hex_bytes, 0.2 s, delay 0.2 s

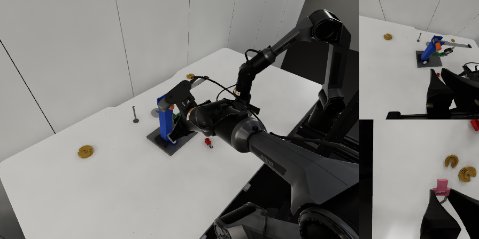R 244 638 655, -2 99 -12, -87 4 49, 30. L 4 433 442, -33 70 63, 72 -25 65, 20. Camera 686, 0 69 72, 100 0 0

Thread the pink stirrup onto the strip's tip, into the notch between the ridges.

8587E57F281B8908D8FFF73E8C18F775A7D2747CD4
